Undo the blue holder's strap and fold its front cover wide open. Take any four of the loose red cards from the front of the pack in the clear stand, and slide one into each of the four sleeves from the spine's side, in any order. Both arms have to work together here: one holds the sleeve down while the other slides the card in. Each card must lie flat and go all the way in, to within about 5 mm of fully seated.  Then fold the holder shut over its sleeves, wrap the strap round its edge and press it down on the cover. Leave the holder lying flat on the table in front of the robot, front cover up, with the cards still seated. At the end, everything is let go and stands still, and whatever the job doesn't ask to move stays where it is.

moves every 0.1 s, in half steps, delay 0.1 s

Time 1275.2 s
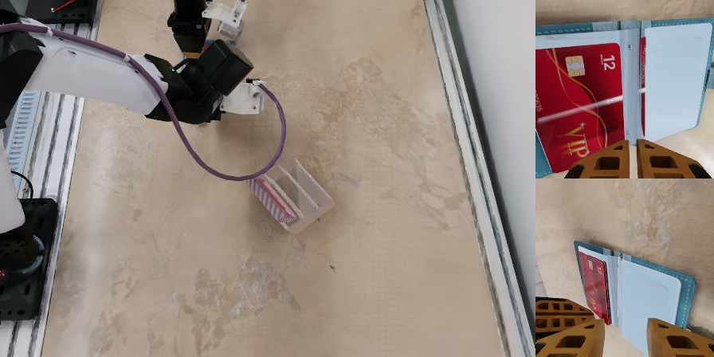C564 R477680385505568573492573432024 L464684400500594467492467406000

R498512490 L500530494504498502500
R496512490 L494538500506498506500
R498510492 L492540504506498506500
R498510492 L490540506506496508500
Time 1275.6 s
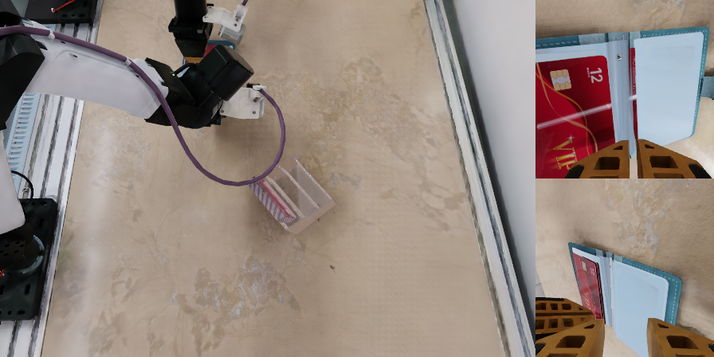C564 R477682383506569572491573432024 L465685398502594467491467406000

R498510494 L490540506506498508500
R496510492 L488540508506498508500
R496512492 L486540508506498508500
R496512492 L486538510504498508500
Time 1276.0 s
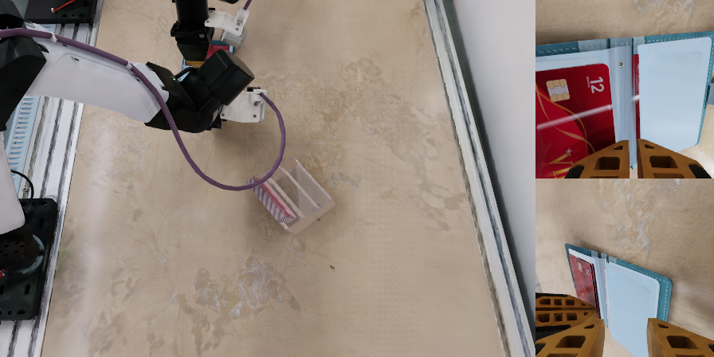C564 R477682382506569573491573432024 L466687398502595467492468406000

R496510496 L486538510504498508500
R496508498 L486536510504498508500
R496506500500498500500 L486536510504498508500
R498502500 L486536510504498508500
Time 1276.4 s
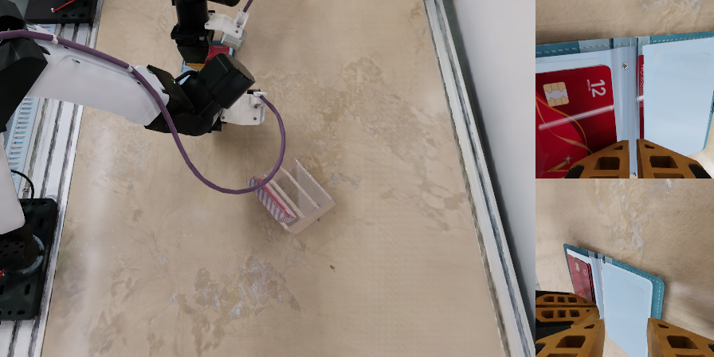C564 R477683381506568573492573432024 L466689398502594467492468406000

R496504500 L486534510506498508500
R496504500 L484534510506498510500
R498504500 L484528510504500510500
R498504500 L482524510504500510500
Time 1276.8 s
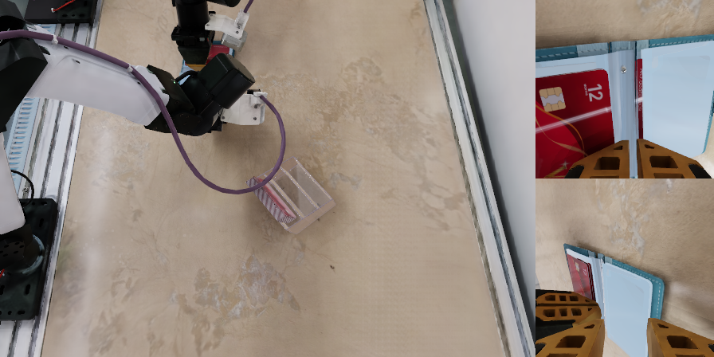C564 R477683381506568573492573432024 L466689398503594467492467406000

R496504500 L482524510504500510500
R498504500 L482524510504500512500
R498504500 L482524510504500512500
R498504500 L482524510504500512500
R498504500 L482524510504500512500
R498502500 L482524510504500510500
R498504500 L482522510504500510500
R498504500 L484520508504500510500
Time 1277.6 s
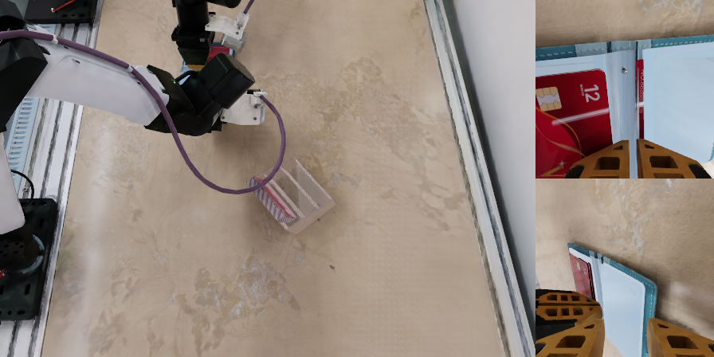C564 R477683381506568573492573432024 L466689398503594467492467406000

R498504500 L484520508504500510500
R498502500 L486520508502500508500
R498504500 L486520508502500508500
R498504500 L486520508504500508500
R498502500 L484520508504500510500
R498504500 L484520510504500510500
R496504500 L484520510504500510500
R498502500 L486520508502500508500
R498502500 L486520508502500508500
R498502500 L486520508504500508500
R498502500 L484520508504500510500
R496504500 L484520510504500510500
R498504500 L484520510504500510500
R498502500 L486520508504500508500
R498502500 L486520508504500508500
R498502500 L486520508504500508500
R498502500 L486520508504500508500
R498504500 L486520508510498508500
R498504500 L486520510518498510500
R498504500 L490516508522498508500
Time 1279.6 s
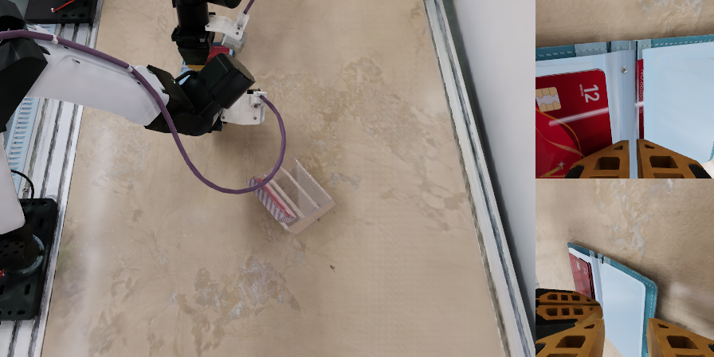C564 R477683381506568573492573432024 L466689397502594467492467406000

R498502500 L490514508526498508500
L492510514528496507500
R498502500 L492506516528496505500
R498502498 L494506516528496505500
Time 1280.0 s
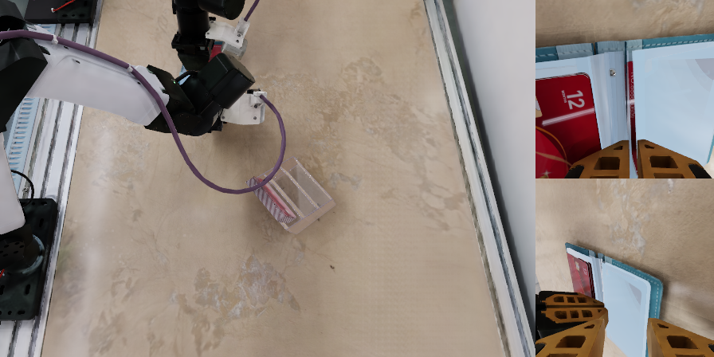C564 R477683381506568573492573432024 L466690396501597474492474404000

L494506516528496503500
L494506516528496503500
L494506516528496503500
R498504498 L496506516528496503500
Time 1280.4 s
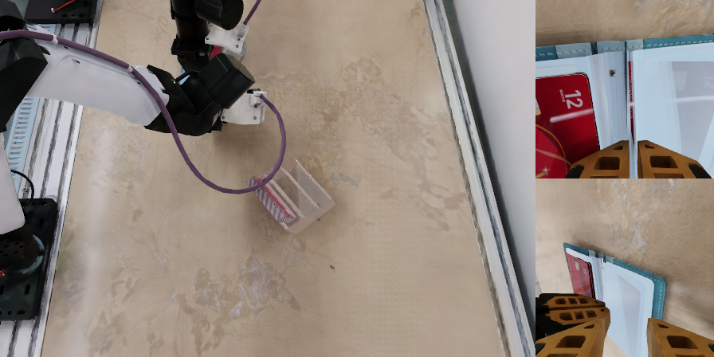C564 R477683381506568573492573432024 L466691396501599483492483402000

L496506516528498503500
R498504498 L496506516522498502500
L496506516516498502500
L496506514510498502500
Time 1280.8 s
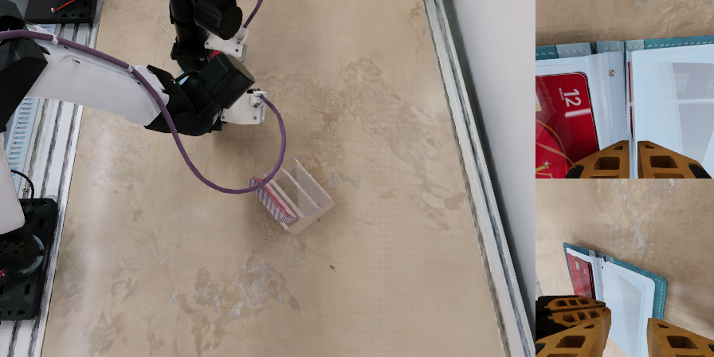C564 R477683381506568573492573432024 L466691396501600491491491401000

L496506512508498502500
L496506512508498502500
L496506512508498502500
L496506512508498502500
L496506512508498502500
L496504512508498502500
L496504512508498502500
L496504512506498502500
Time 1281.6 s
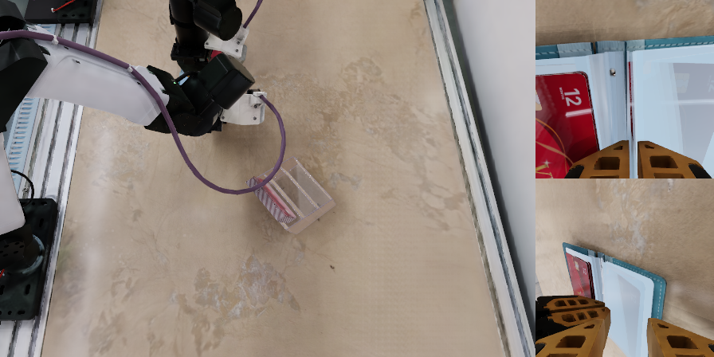C564 R477683381506568573492573432024 L466691396501600492492492401000

L496504512506500502500
L496504512506500502500
L496504510506500502500
L496504510506500502500
L496504512506500502500
L496504510506500502500
L496504510506500502500
L496504510506500502500
L496504512506500502500
L496504512506500502500
L496504510
L496504510
L496504510
L496504510
L496504510
L496504510
L496504510
R500506502 L498504508498500502500
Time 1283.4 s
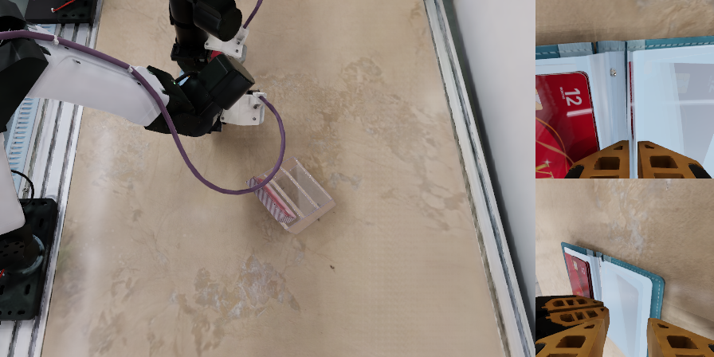C564 R477683381506568573492573432024 L466691396501600493492493401000

R502512504500502500500 L498502504492500502500
R502516504 L496502502488502502500
R504512506500502498500 L496502500484502502500
R508504508 L494502500480502502500
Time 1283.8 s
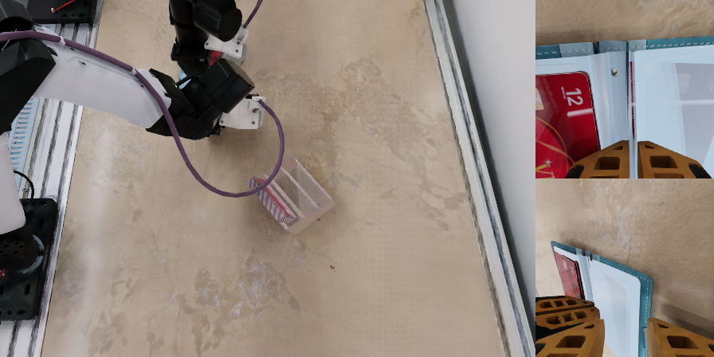C564 R476686380504569572491572431024 L466691396501600493492493401000

R510500510 L494502498478502502500
R510500510 L494502498478502502500
R510500512 L494502498478502504500
R510498510 L496502498480502504500
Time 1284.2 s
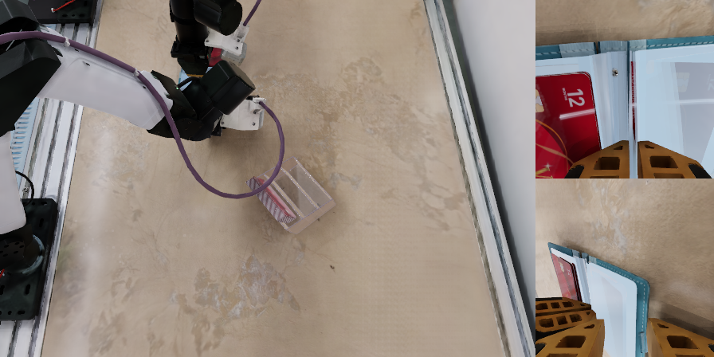C564 R477687381505569572491572431024 L466691396501599487492487401000

R510498510 L494502498484502502500
R510496510 L494504500490502502500
R510496510 L494506502492502502500
R508492510 L494506502494502502500
